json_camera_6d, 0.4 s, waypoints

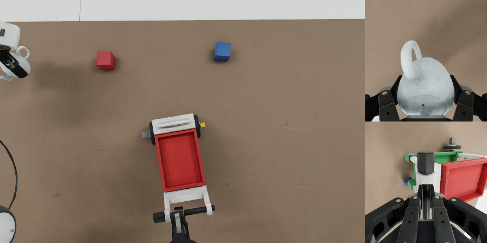R -7 222 597, -5 -30 95, -14 -94 -31, 14. L -543 -177 814, -13 26 96, 69 72 -10, 73. Camera 873, 0 -12 -99
{"right": {"position": [-0.007, 0.222, 0.597], "rotation": [-0.989, 0.149, -0.007, -0.139, -0.941, -0.307], "gripper": 0.014}, "left": {"position": [-0.543, -0.177, 0.814], "rotation": [0.710, -0.647, 0.277, 0.691, 0.716, -0.100], "gripper": 0.073}}

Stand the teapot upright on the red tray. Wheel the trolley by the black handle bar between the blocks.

{"right": {"position": [-0.007, 0.222, 0.596], "rotation": [-0.989, 0.149, -0.007, -0.140, -0.941, -0.307], "gripper": 0.000}, "left": {"position": [-0.420, -0.118, 0.712], "rotation": [0.618, -0.729, 0.295, 0.776, 0.625, -0.084], "gripper": 0.032}}
